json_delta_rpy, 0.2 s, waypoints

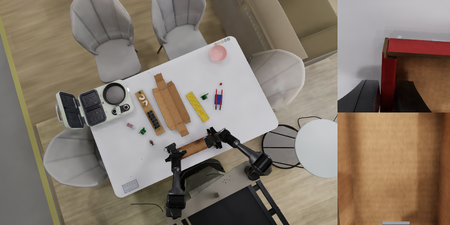R 297 -144 25, -2 19 -98, 100 0 -2, 82. L 303 140 26, -2 0 -100, -2 -100 0, 9. Camera 401 135 1497, 13 -5 -99, -42 -91 -1

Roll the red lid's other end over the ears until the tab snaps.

{"right": {"position": {"x": 4.1, "y": -16.6, "z": 7.2}, "rotation": {"roll": 1.3, "pitch": -1.2, "yaw": -0.3}, "grip": 1.00}, "left": {"position": {"x": 2.9, "y": 4.1, "z": -2.2}, "rotation": {"roll": 0.4, "pitch": -0.5, "yaw": 0.7}, "grip": 0.00}}
